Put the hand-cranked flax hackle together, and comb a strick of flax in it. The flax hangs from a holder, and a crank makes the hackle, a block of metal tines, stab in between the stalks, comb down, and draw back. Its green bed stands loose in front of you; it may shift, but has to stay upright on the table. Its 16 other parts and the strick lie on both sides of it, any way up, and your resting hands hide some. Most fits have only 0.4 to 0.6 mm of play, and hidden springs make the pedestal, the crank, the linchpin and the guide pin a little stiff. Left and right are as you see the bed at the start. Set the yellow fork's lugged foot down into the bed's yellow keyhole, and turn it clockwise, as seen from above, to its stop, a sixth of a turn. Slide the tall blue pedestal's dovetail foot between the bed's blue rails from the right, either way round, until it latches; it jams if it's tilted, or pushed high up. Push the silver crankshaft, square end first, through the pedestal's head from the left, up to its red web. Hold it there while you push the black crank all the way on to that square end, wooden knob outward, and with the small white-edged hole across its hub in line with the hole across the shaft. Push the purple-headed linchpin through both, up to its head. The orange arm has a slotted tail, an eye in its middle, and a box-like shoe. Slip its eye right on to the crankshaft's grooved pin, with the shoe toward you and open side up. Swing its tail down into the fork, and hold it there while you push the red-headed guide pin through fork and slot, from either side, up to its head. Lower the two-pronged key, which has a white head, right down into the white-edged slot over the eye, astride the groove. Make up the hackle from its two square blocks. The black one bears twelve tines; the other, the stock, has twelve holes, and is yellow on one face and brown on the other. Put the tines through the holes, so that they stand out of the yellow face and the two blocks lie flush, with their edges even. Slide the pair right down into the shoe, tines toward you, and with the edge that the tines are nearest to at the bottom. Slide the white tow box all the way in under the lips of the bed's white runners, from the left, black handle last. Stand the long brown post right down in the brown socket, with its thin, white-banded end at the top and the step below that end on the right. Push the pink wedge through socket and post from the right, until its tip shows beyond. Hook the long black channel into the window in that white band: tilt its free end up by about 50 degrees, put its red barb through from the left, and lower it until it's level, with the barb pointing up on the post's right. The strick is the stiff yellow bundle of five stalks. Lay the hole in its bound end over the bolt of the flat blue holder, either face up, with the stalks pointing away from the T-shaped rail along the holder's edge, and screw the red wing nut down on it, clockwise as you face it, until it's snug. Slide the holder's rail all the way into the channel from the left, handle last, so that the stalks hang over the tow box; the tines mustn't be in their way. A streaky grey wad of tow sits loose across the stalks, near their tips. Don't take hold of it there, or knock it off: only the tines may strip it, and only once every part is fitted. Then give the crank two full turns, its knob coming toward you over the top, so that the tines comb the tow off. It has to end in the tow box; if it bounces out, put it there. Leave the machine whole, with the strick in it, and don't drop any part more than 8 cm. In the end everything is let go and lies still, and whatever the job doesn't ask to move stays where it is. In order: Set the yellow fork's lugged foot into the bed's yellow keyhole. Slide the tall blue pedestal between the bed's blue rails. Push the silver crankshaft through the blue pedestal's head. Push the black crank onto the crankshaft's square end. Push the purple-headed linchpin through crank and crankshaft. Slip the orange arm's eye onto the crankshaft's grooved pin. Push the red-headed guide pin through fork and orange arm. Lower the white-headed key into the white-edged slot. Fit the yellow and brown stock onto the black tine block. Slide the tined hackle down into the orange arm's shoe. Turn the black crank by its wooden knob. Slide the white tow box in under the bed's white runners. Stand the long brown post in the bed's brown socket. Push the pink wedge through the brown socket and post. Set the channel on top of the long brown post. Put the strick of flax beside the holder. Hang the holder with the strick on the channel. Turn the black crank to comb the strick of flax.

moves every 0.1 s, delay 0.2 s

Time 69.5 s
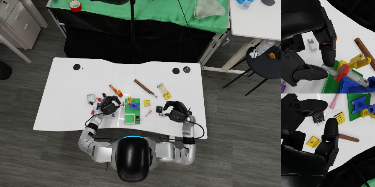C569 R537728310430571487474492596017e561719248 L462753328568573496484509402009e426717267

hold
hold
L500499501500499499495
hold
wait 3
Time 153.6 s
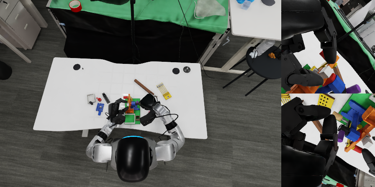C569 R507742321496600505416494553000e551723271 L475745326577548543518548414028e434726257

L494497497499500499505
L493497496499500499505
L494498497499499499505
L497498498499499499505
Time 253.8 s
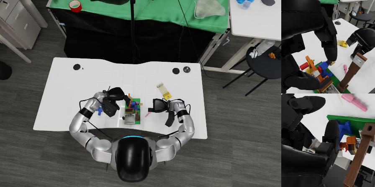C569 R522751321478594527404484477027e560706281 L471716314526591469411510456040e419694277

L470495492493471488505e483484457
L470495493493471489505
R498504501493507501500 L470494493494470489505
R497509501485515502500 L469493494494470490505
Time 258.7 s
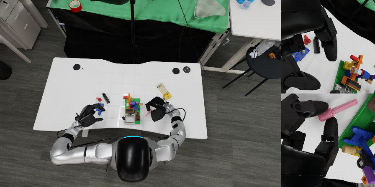C569 R516762321469591473420490559013e552719277 L442728306571571495484510402041e411682251

R500498502
R500498501
hold
hold
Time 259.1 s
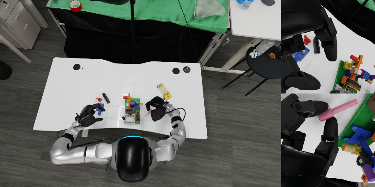C569 R516762321468591473420490560013e552719277 L442728306571571495484510402041e411682251

hold
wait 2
R500501495499510500490
R500503489499520500490
R499501488501526500490
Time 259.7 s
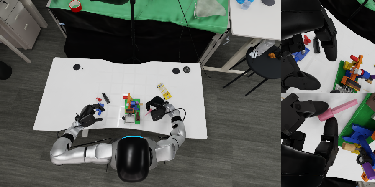C569 R516762320467591474422490562013e553720273 L442728306571571495484510402041e411682251

R497496492503528499490
R499497493504528498490
R499498492504528498490
R500499492503528498490
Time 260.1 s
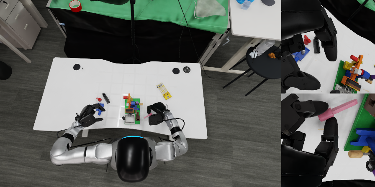C569 R516764314460590484447492585013e554724259 L442728306571571495484510402041e411682251

R500499490503528498490
R498499491502525497490
R497500491502522497490
R491500495502513497490
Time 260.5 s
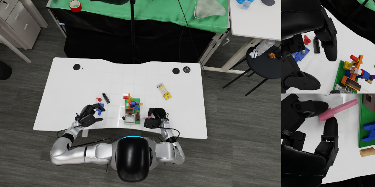C569 R516765309457590499479491597013e549728247 L442728306571571495484510402041e411682251

R487500496502505498490
R489499498
R492499498
R494499498
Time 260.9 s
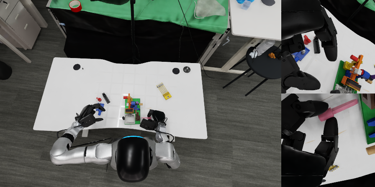C569 R514765308459591505492491599013e544729243 L442728306571571495484510402041e411682251

R494499498
R494499498
R495499498
R496499498
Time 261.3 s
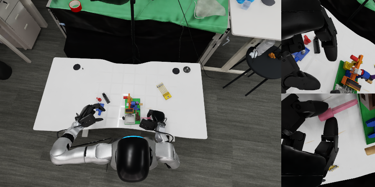C569 R514765308459591506491490599013e543729243 L442728306571571495484510402041e411682251

R498500498
R498500498
R499500499
hold
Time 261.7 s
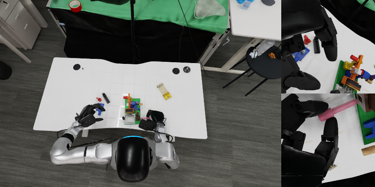C569 R513764308460591506490489599013e543730243 L442728306571571495484510402041e411682251

hold
hold
R500500501499500501490
R500500502498499502490
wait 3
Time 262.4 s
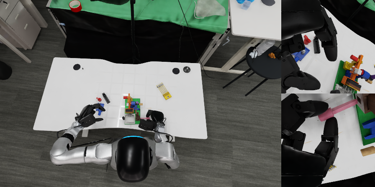C569 R512764308458591504489490599013e543730243 L442728306571571495484510402041e411682251

hold
hold
hold
hold
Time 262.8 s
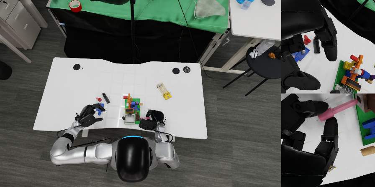C569 R513764308458591504490491599013e543730244 L442728306571571495484510402041e411682251

hold
R497500500
R494500500
R493501500
R493501499
R492500500
R492500500
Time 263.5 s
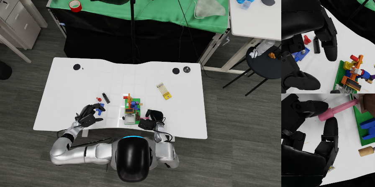C569 R511765308458591504490491599013e542730244 L442728306571571495484510402041e411682251

R493500500
R492500500
R493500500
R493500500
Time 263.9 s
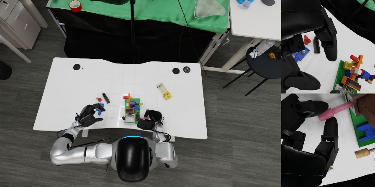C569 R509765308458591504489491599013e541731244 L442728306571571495484510402041e411682251

R492500500
R492500500
R492500500
R491499500
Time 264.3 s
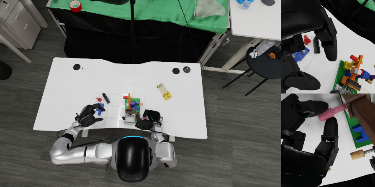C569 R507765308458591503490491599013e540731245 L442728306571571495484510402041e411682251

R492499500
R491499500
R491500500
R492500500
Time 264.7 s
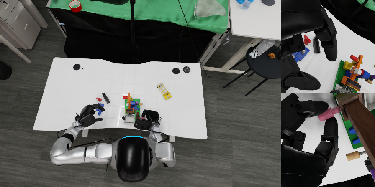C569 R504765308458591504490491599013e538732245 L442728306571571495484510402041e411682251

R492500499
R500500500
hold
hold
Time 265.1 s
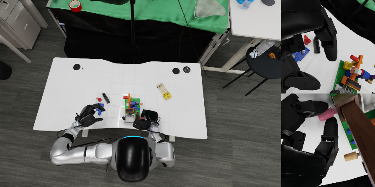C569 R504765308459591504490491599013e537732245 L442728306571571495484510402041e411682251

hold
hold
hold
R499499499500501496491
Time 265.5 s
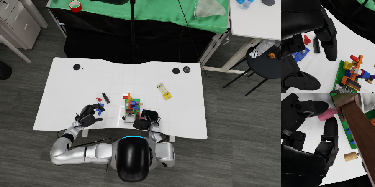C569 R504765308458591504489491599013e537732245 L442728306571571495484510402041e411682251

R499499499499501493491
R498499500499501494491
R496500500500501497491
R493500499
R494500500
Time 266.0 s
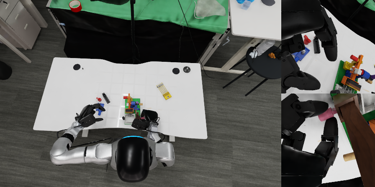C569 R504764308463593504491492599013e536732246 L442728306571571495484510402041e411682251

R496499500
R500500500500500500491
hold
hold
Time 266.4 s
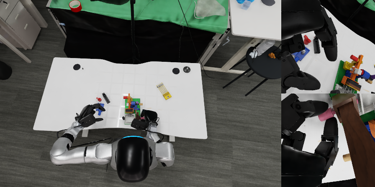C569 R503765308464593504491492599013e536732246 L442728306571571495484510402041e411682251

hold
R497500500
R494500500
R495500500e499501503 Le500500500
R495500500
R500500500500500500490
hold
R500499499
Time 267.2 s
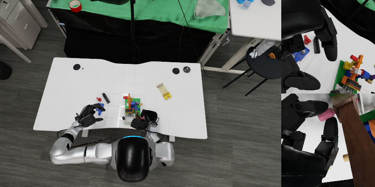C569 R503765308465594505492492599013e536732246 L442728306571571495484510402041e411682251

hold
hold
R499498500500497498490
R498497500500495497490
R498498500500496499490
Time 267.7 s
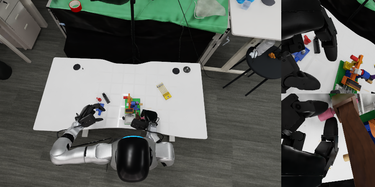C569 R503764308465594504492492599013e536732246 L442728306571571495484510402041e411682251

R498500500500499502490
R498501499500502502490
R498500499
hold
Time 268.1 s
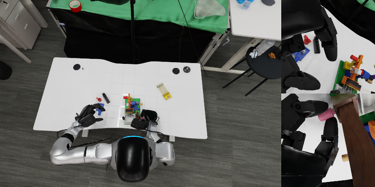C569 R503764308465594503490493599013e537732247 L442728306571571495484510402041e411682251

hold
hold
R499500500501500500525
R499500500501500500525
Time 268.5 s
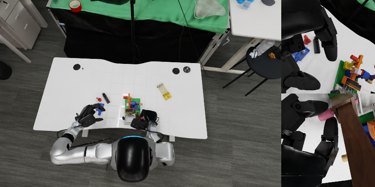C569 R503764308465593503491493599013e536732247 L442728306571571495484510402041e411682251

R500500500500500500517
R499500499500500500513
R500501499500500500509
R500500500500500500507
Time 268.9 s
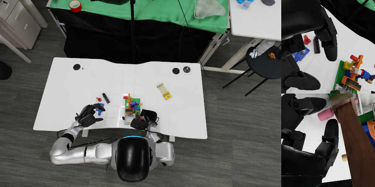C569 R503764308465593504491492599025e536732246 L442728306571571495484510402041e411682251

R500500501500500500506
R500500500500500500506
R500500501500500500505
R505495501500500500505
R510491501500500500505
R513487501501500500505
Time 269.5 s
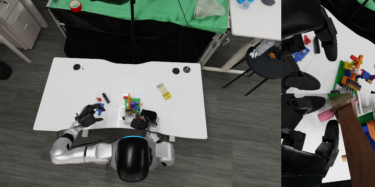C569 R503764308465593503491493599027e537732246 L442728306571571495484510402041e411682251

R513488500500501501505
R508493500500501501505
R504497500500501501505
R502499500499501500505
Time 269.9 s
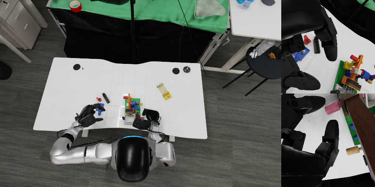C569 R506760308465593504490492599027e539732246 L442728306571571495484510402041e411682251

R502499500499501500505
R502500500500501500505
R501499501501500500505
R501499501501500500505
